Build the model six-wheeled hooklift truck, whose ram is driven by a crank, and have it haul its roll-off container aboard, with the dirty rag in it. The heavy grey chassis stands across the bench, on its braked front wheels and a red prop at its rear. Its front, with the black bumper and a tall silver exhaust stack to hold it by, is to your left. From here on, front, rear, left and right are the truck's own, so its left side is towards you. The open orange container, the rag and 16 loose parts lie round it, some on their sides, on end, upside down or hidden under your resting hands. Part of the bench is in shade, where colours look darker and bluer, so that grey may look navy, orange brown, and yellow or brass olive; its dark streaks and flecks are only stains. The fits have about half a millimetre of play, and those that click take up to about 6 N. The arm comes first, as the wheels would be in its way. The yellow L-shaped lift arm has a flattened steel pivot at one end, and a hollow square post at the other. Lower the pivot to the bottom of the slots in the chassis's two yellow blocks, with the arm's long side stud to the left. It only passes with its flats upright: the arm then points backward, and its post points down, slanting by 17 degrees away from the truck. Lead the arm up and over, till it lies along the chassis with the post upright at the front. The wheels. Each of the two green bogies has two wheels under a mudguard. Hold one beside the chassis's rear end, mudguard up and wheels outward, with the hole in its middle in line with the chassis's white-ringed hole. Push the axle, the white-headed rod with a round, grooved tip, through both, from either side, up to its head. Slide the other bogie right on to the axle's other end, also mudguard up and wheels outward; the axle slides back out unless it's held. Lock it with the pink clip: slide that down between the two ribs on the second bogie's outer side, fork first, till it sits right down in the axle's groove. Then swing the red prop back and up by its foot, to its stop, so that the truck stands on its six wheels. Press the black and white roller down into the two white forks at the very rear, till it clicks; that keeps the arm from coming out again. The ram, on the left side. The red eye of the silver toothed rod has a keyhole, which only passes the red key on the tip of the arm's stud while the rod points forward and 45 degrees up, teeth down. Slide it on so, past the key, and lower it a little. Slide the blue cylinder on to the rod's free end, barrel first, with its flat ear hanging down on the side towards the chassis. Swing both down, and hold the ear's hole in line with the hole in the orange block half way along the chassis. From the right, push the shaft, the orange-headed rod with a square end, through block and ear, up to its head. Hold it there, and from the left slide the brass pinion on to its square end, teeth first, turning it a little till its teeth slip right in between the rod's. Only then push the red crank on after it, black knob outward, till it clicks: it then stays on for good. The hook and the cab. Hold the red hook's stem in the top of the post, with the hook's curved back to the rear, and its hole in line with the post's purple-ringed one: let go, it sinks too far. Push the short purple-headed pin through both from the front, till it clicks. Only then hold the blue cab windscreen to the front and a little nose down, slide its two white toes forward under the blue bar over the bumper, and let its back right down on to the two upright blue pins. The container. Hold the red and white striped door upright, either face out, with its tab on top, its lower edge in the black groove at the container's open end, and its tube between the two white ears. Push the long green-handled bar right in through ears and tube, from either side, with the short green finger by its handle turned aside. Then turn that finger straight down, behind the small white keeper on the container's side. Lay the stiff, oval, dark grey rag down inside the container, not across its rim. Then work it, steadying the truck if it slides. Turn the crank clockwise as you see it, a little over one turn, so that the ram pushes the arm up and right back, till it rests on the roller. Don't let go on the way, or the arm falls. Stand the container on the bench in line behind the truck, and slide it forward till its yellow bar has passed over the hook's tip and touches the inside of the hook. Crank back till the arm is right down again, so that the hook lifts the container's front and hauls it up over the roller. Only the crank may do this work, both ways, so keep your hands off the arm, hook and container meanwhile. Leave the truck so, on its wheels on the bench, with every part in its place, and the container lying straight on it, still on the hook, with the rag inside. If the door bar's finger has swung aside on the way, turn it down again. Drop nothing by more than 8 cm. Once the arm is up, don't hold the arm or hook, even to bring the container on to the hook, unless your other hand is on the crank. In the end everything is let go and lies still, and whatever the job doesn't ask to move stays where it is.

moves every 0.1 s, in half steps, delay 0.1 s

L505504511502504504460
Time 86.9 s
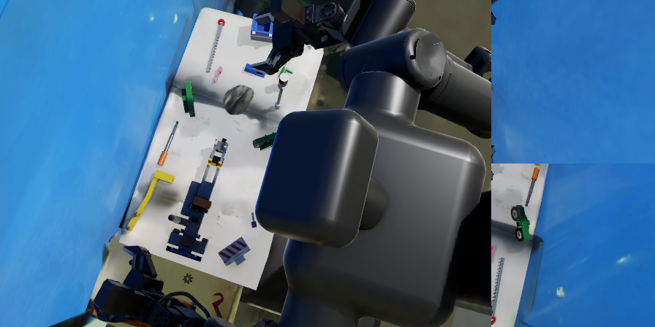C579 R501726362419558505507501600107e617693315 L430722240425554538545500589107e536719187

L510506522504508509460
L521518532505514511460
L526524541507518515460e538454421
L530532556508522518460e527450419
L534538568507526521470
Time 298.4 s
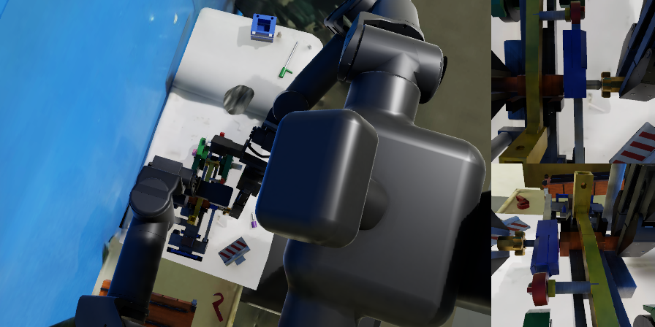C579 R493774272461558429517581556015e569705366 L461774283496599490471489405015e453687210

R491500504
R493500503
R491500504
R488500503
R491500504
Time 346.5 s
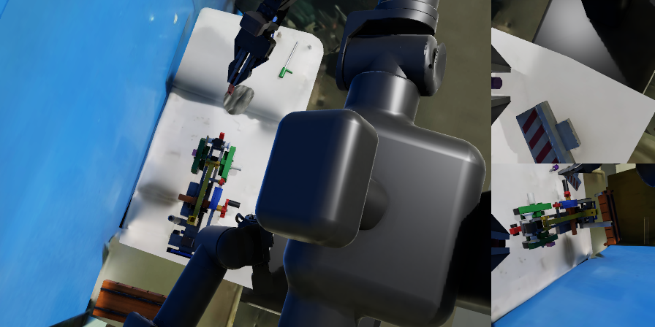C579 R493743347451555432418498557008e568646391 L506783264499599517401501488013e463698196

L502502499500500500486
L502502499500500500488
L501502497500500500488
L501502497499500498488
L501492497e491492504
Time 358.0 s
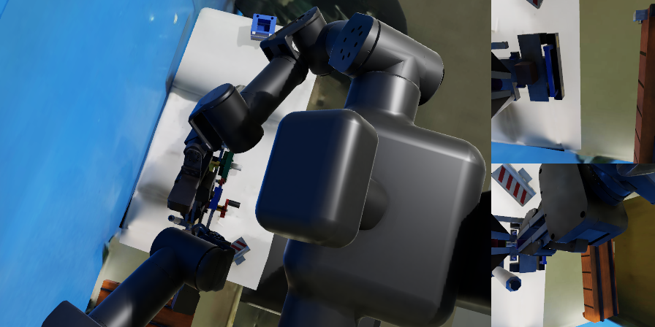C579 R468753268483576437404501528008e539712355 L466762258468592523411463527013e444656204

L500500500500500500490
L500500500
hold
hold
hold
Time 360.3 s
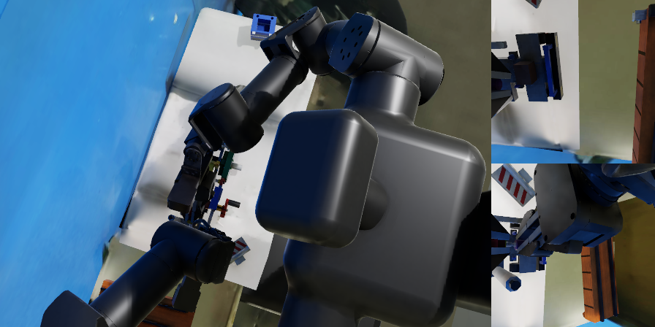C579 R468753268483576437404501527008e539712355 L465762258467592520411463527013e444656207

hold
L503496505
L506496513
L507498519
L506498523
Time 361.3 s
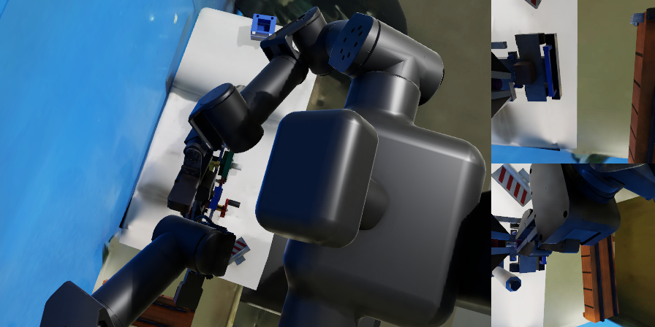C579 R468753268483576437404502527008e539712355 L466762258466593517411463527012e444656210

hold
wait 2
L500498500
L501496497504498498490
L501496497
hold
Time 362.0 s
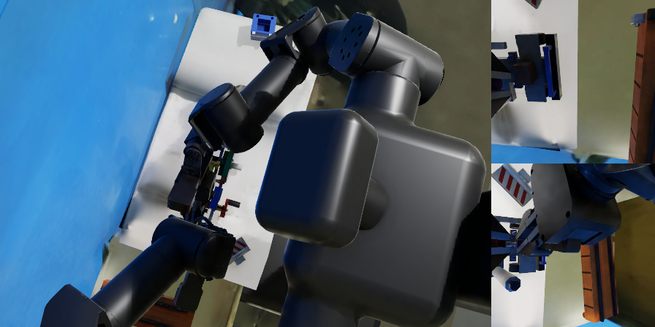C579 R468753268483576437404501527008e539712355 L466762258467593518411463526013e444656209

L503498505
L503498512
L506498517
L506498523
L506498522
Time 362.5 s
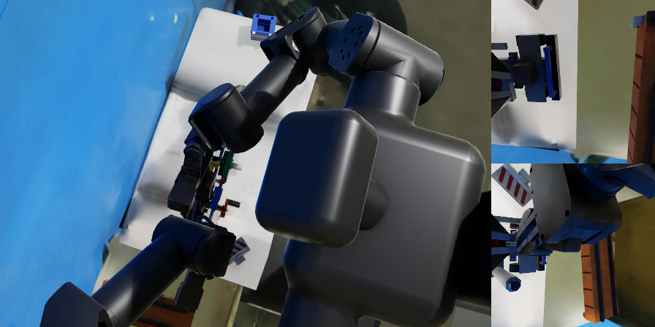C579 R468753268483576437404502527008e539712355 L466762258466593516411463526013e444656210

L507500525
L510500531
L500500500500500500490
L500500500
hold
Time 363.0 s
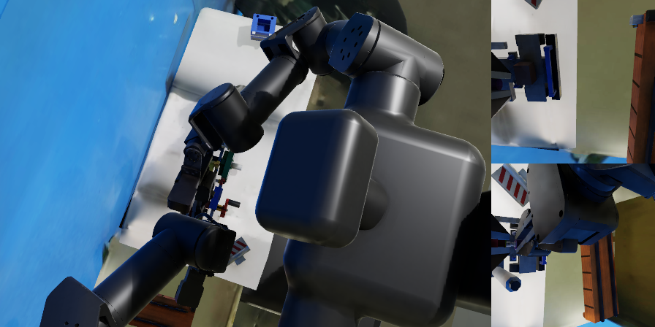C579 R468753268483576437404502527008e539712355 L466762258466593515411463527013e444657211

hold
hold
R499502498502500499514
R499502498502500499507
hold
R495492498
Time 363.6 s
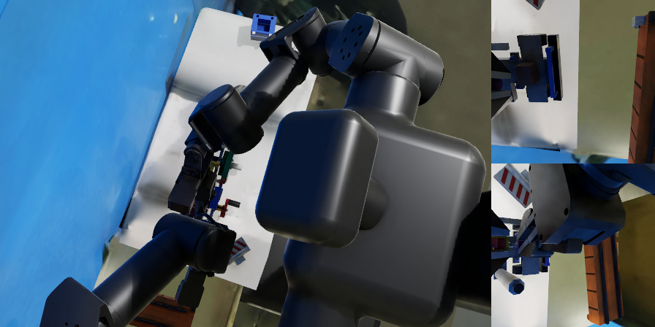C579 R469754268484577438404502528015e539712355 L466762259466593516411463526013e444657211

R497492497
R497494497
R497494497
R498494496
R499496498
R499496498
R499494498
R498494496
R498496496
R499496498
R499494498
R498494496
R498496496
R499496498
R499494498
R498494496
R498496496
R499496498
R499494498
R498494496
R498496496
R499496498
R499494498
R498494496
R498496496
R499496498
R499494498
R498494496 L500500500498500501490
R499496498 L501498502496500500490
R499496498 L503498507
R499494498 L503500512
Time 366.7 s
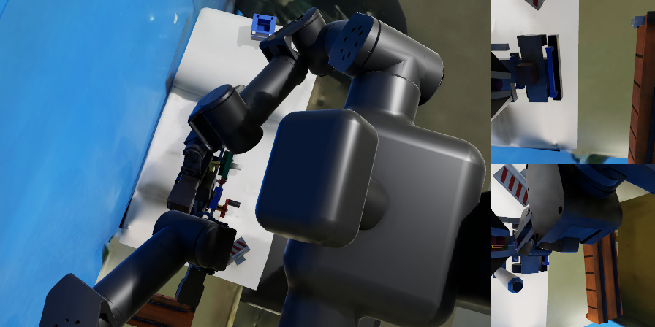C579 R468754268484577438404502528015e539712355 L466762259466593514411464527013e444656213

R499494498 L502500508
R499496498 L504500509
R499496498 L505500511
R499496498 L504500509
R499496498 L503500505
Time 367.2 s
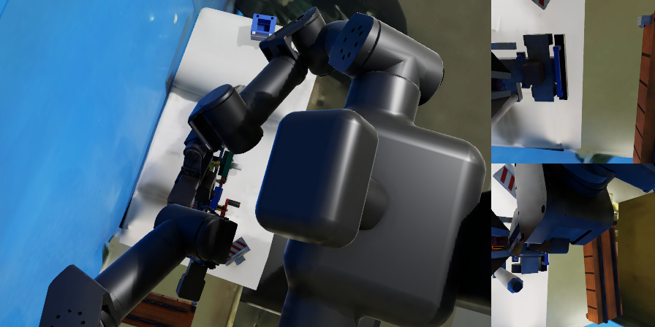C579 R468754268484577438404502528015e539712355 L467762261466593513411463528013e444657215

R499496498 L503500505
R499496498 L503500505
R499496498 L504500505
L503500503
L503500503
L503500503
L503500503
L503500503
L503500503
L503500503
L503500503
L503500503
L503500503
L503500503
L503500503
R500500500500500500514 L503500503
R500500500500500500514 L503500503
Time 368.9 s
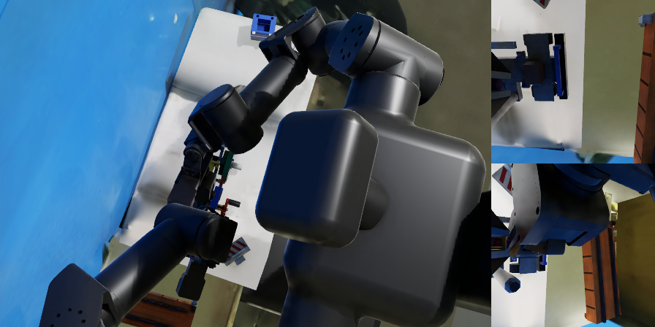C579 R468753268484577438404502527019e538712355 L467762261466593513411463528013e444657216

R500500500500500500509 L503500503
L503500503
L503500503
L503500503
L503500503
R499496503 L503500503
R501494506 L503500503
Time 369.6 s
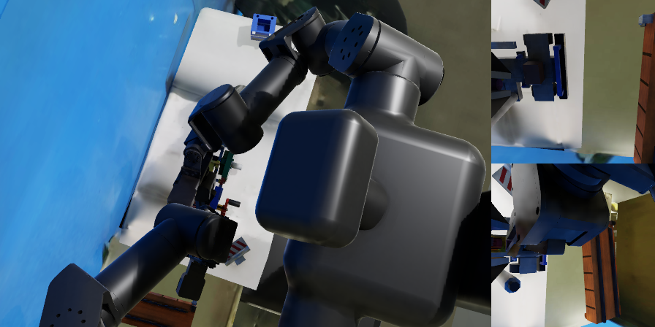C579 R468753268484577438404502528028e539712355 L467762261466593514411463528013e444657216

R502490510 L504500505
R505490511 L504500505
R505488511 L504500505
R504490509 L504498505
R502492508 L504498505
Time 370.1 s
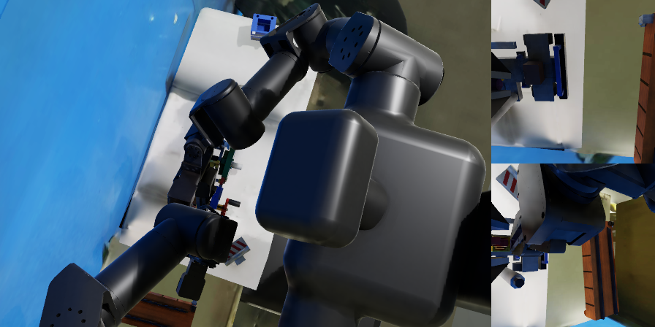C579 R469750270483577438404501528028e539711356 L467762261466593513411463528013e444657216

R503494505 L503500505e501512493
R503494507 L503500505e501512493
R503494507 L503500505
R502494508 L503498505
R503494507 L503498505
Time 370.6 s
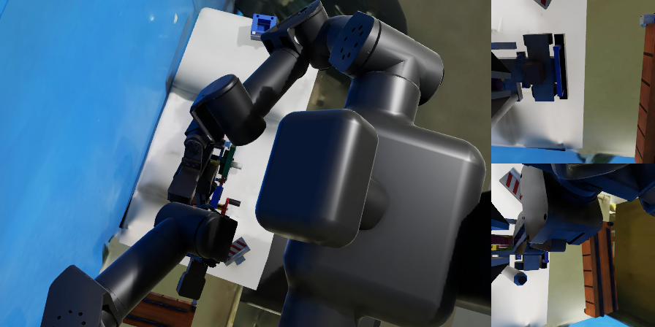C579 R469748272483577438404502528028e539710358 L467762262466593513411463528013e444658215

R503494507 L503498505
R503494505 L503500505
R503494505 L503500505
R503494507 L503498507
R503494507 L503498507
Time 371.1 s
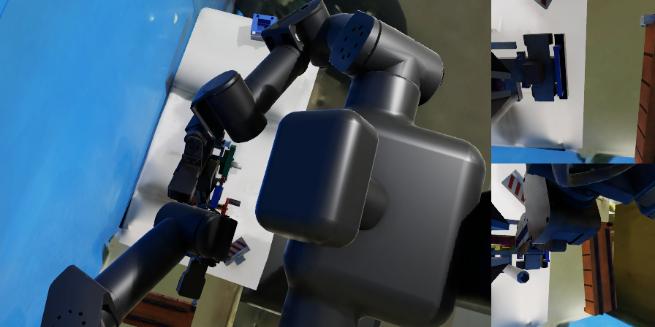C579 R469746273483577438404501528028e539709359 L467762262466593513411463528013e444659215

R503494507 L503498505e500510496
R503494505 L503498505e501510493
R502498504 L504500505
L502500504
hold
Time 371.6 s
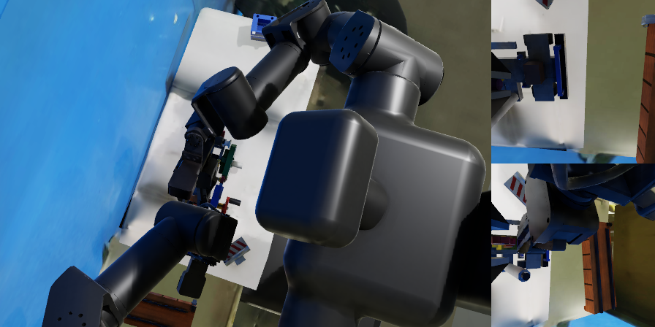C579 R470745274483577438404501528028e540709359 L467762262466593513411463528013e444659215

L502500504
L502500504
L502498504
L502498504
L502500504
R501508497496500500500
R499514494492500502500 L502498504
R500520496492500502500 L502498504
R503518497492500502500
R501518497494502501500
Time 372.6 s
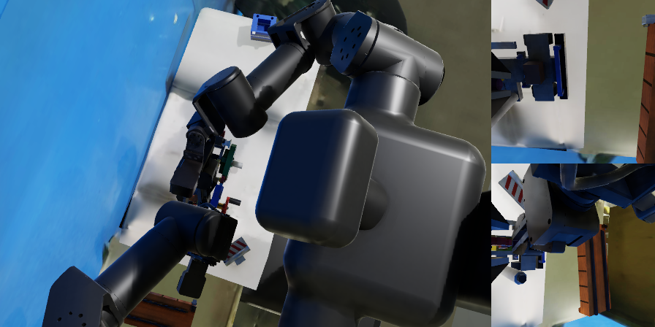C579 R470748273483572433404501526028e544710359 L467762263466593513411463528013e444659215

R501518497494502501500
R501512497
R502512499496502500500
R501510497
R502514499496502500500
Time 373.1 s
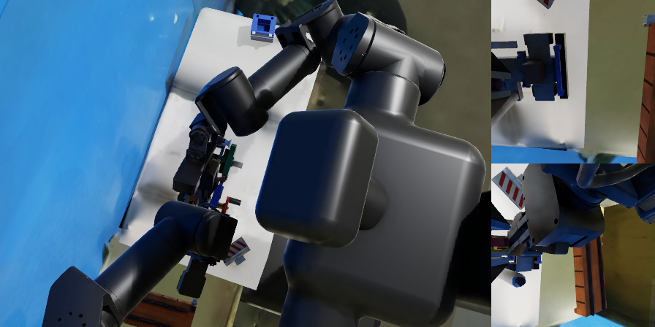C579 R470750272481569430404501527028e547711359 L467761263466593514411463527013e444659215

R501512497494500501500
R502514499494500501500
R501514497
R502512499497502499500 Le501510493
R500506500497502499472 Le501510493
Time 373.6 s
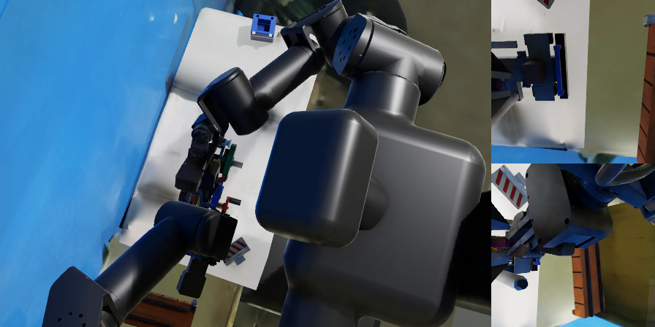C579 R470752271481566427404502527028e549711359 L467761263466593514411463527013e444660215

R500504500498500501472
R500502500500500500484
R502502499500500500493
R502502499500500500493
R502502499500500500493
L500500504
L501500506
L501500506
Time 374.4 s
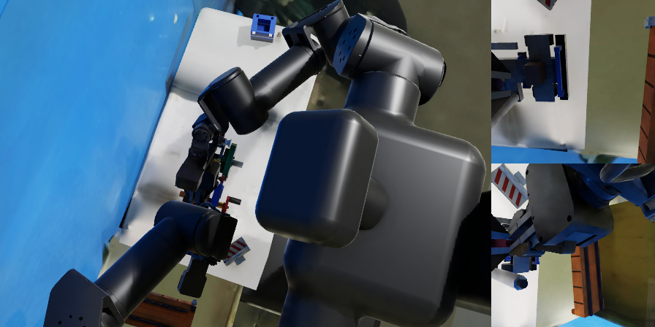C579 R469753271480565427404501527008e550711359 L468761263466593514411464527013e444661214

L502500510
L503500512
L503500512
L502498508
L502498508
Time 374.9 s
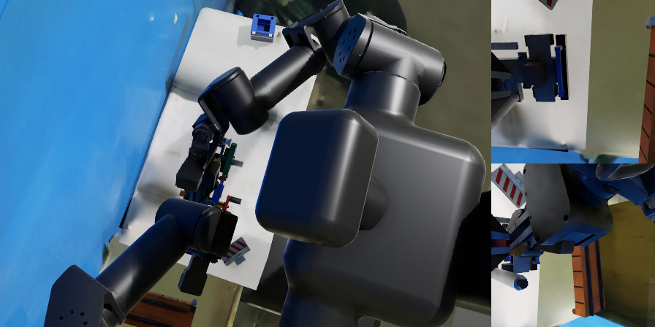C579 R470753271480565427404501527008e550711359 L468762264466593513411464527013e444661215

L502500508
L502500508
L502498508
L502498508
L502500508
L502500508
R501500497500500500514 L502498508502500499514
R501500497500500500514 L502498508502500499514
R501500497500500500511 L503500505503500501511
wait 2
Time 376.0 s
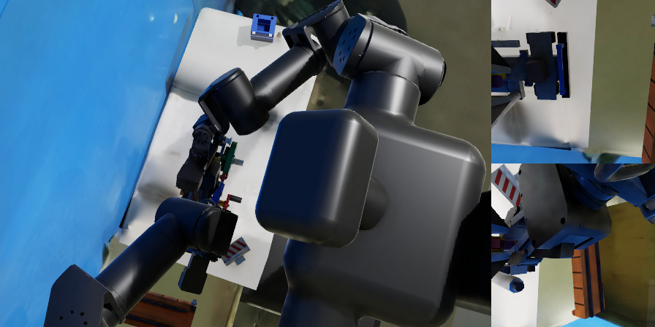C579 R470753271481565427404502527020e550711359 L468761265466593515411463526025e444661215

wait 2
R499496507 L505496496
R499494512 L506490493497500499500
R505478531 L511474491
R512462545 L511460491
R505472555507502497540 L510464493494500507500
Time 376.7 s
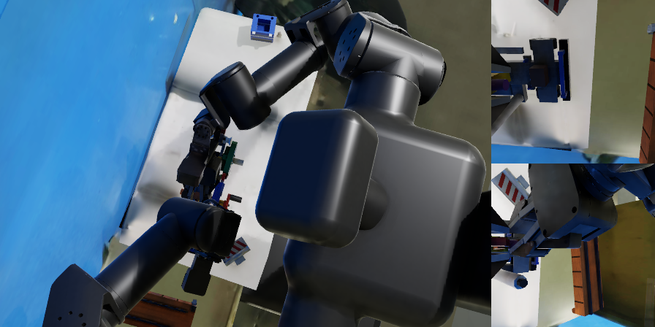C579 R471748277481566427404502527027e552709362 L471756264465593513411463527025e445658219

R500486553512506492540 L507472492491498513500
R499494569510516489540 L511466482476508511500
R498498587510526484526 L508456465463518510500
R506508605504542480514 L504446461487510500500
R514508608495550480505 L509444452513496485500e486476388
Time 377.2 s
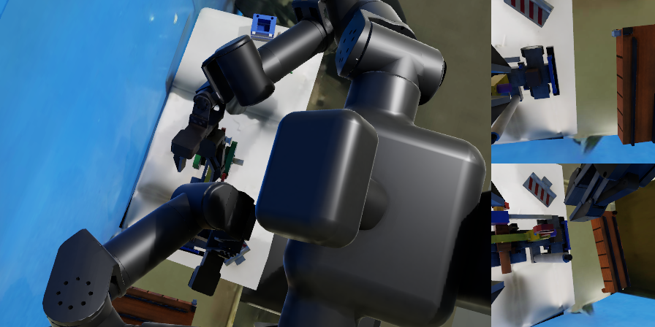C579 R472748298474573437414513550077e561704367 L474745257463593503414464536025e445652220

R529512615489546481500 L510444460523488487500e490486368
R532508613485540487500 L515450480525486493500
R539508614485528491500 L510460493514494498500
R544508614485516496500 L503468497504502500500
R547508617489506501500e571456507 L497482499
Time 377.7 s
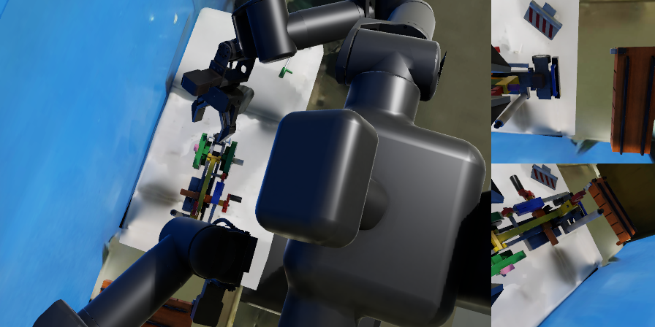C579 R480748323465567435430527566078e579699368 L477735253467593514411464527025e444648204

R551508615493498503500e558458506 L498494496
R550508613499490507500 L498500496
R550508613504486509500 L498500496
R550508613510482508500 L498500496
R550510613513478509500 L498500496
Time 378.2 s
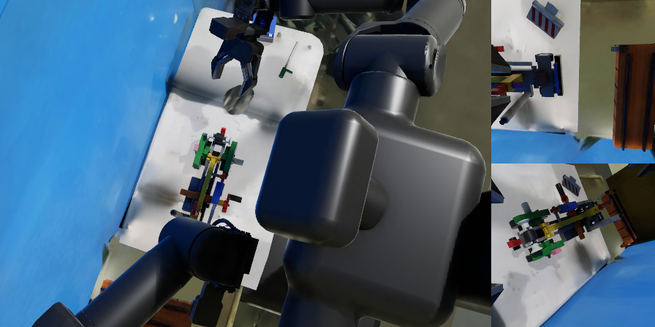C579 R492749350468564430420521556078e589689371 L477734253467593515411464527025e444647204

R547512612519474509500 L498500496
R546516613523474507500 L498500496
R543518612531472505500
R541522613537470505500
R541528609544470500500
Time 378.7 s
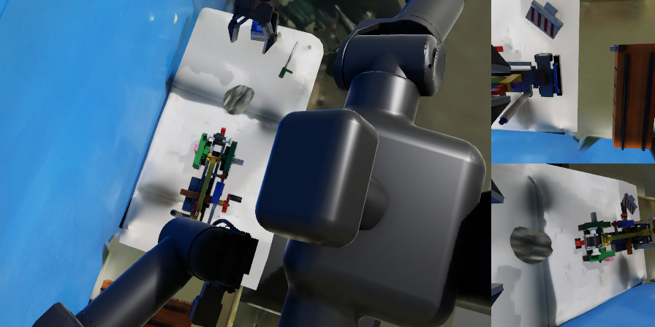C579 R506754381483581443405503532078e587681377 L477734253467593514411464527025e444647204

R540538607549474497500
R530542590549480493500
R525546572548486489500
R518540549539490489500
R515536533533492489500
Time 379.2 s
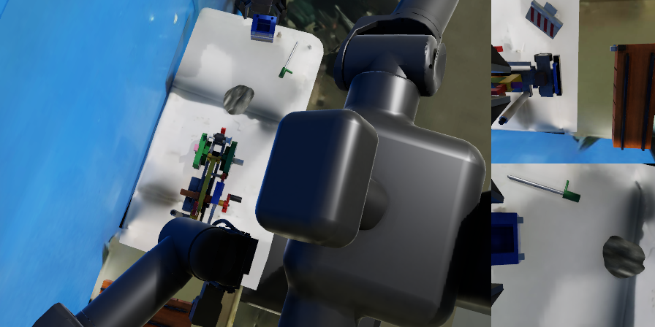C579 R513766401496598480402500518078e585677380 L477734253467593514411464527025e444647204

R509526520523494494500
R507518510515496495500
R503508507507500497500
hold
hold
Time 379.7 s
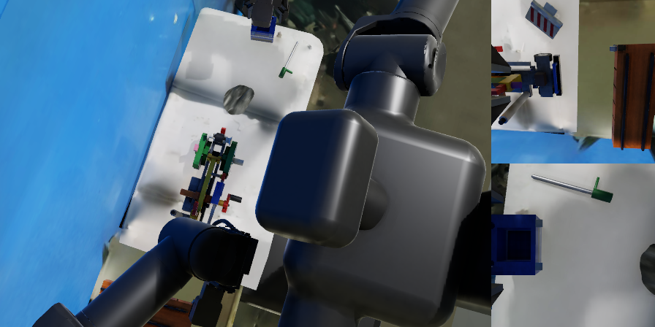C579 R514769403500599490401501516078e585677381 L477734253467593514411464527025e444647204

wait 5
R500512500
R501524497498500501500
R501530497
R499520498
R498518496
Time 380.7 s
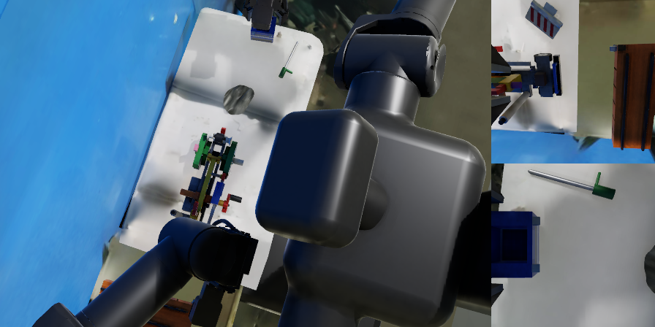C579 R514773403500599489401501517078e583678380 L477734253467593514411464527025e444647204

R498522496
R500520496
R499514498
R497512499
R499512498
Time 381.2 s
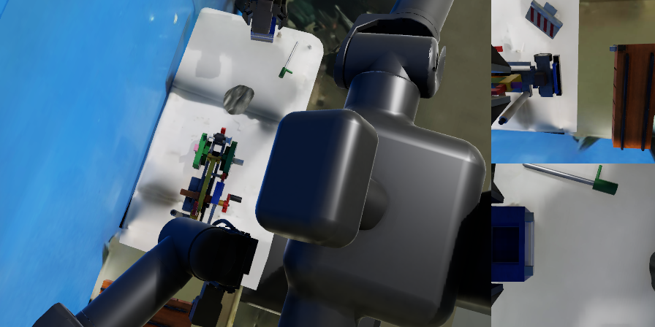C579 R514777403500599489401501517078e582680380 L477734253467593514411464527025e444647204

R499508498
R499504498501500502460
R497502499501498502460
R499502498500498500460
R502502499498500501460
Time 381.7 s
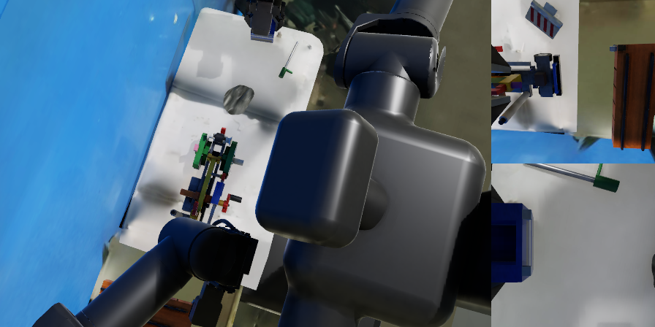C579 R514778403499599489401501516064e582681380 L477734253467593514411464527025e444647204

R502502499500500500460
R502502499500500500460
R501492497
R501482497
R500458500
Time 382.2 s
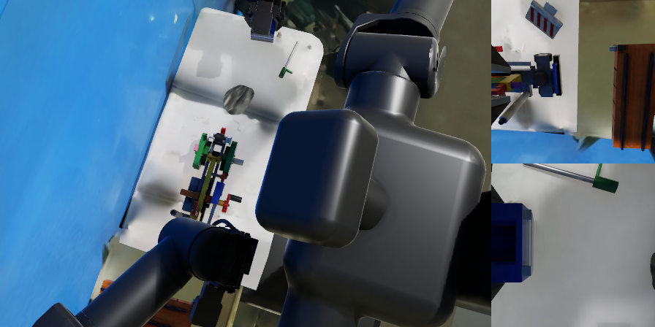C579 R514775403499599489401501517064e583679380 L477734253467593514411464527025e444647204

R500440500
R500460500
R504490498
R505502496
hold
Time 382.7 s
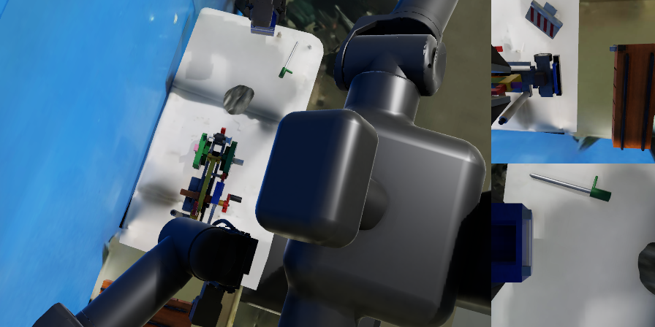C579 R514769403499599489401501516064e585675381 L477734253467593514411464527025e444646203

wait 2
L498500496500496500500e499498498
L498498486499486498500e501494484
L496496473499470494500e506490464
L496494462499456489500e509486443
L495490456500444485500e517482426
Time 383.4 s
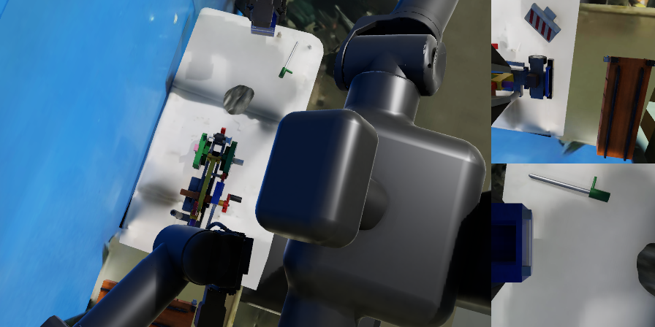C579 R514769403499599489401501516064e585675381 L476734248469595506405469508025e446645195

L499488454502432481500e525482411
L498484457505422482500e535484400
L500480462508414479500e548488394
L501478473511406477500e559494389
L497476484516400477500e571504390
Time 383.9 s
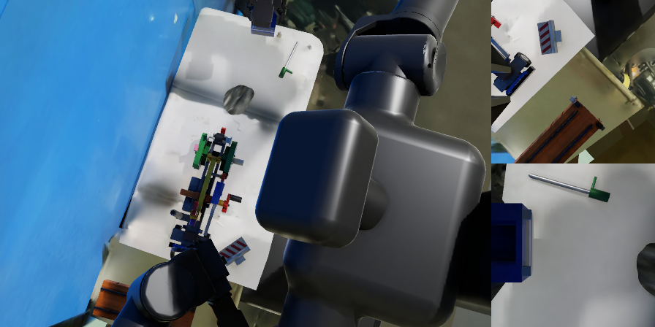C579 R514769403499599489401501516064e585675381 L477729238490599496422489438025e456643171

L494474492519396474500e583516393
L490472498520394471500e593528400
L487472506522396470500e597542414
L487474510523400468500e601554427
L490476511525406464500e600562441
